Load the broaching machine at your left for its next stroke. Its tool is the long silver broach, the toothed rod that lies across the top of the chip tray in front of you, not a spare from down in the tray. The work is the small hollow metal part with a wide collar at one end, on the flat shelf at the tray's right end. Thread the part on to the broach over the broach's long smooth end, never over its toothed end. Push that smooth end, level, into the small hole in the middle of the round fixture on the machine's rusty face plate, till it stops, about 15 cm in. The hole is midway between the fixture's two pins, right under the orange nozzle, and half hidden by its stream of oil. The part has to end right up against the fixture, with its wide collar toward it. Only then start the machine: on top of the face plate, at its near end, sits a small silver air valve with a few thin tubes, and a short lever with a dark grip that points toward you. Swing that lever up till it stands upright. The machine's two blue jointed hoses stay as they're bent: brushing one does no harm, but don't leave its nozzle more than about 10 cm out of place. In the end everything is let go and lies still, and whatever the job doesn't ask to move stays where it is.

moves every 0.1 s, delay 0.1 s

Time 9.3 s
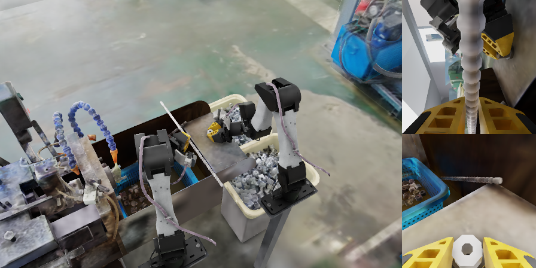C550 R508772478407535512513501599026 L490753456566512574490599493010

hold
hold
R500488499501499500490 L501492499
R500477500502499501490 L501486499
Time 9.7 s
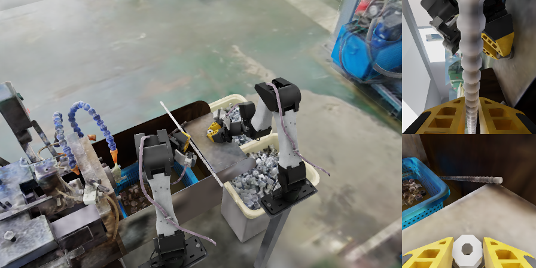C550 R508772478407536511513502599026 L490753456566512574490599493010

R495467505509496503490 L501476499
R489459512518493505490 L501467499
R484458516523491507490 L502459495504501499491
R483459515526490507490 L504456491506501499491
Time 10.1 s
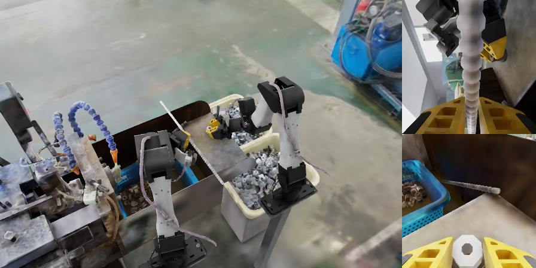C550 R507766480407534510509496599026 L490749456566514574489599491010

R482461513526489507490 L507459483505501498491
R482460514527489508490 L510464477503501496491
R483460515528489508490 L511468475502501495491
R483463514527489507490 L511470474502501495491
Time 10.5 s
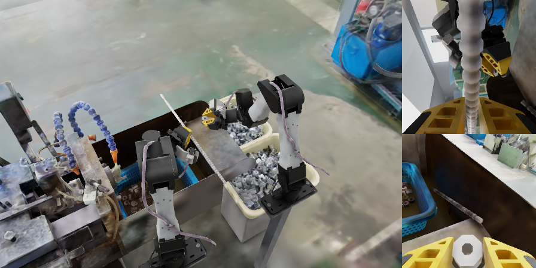C550 R502757485404526508501473596026 L492739451566510574489599496010

R483468512526489506490 L510471476503501495491
R483470512526490506490 L510472477504500495491
R484475511525490505490 L508476480503500495491
R483478511524491505490 L507479482501500495491
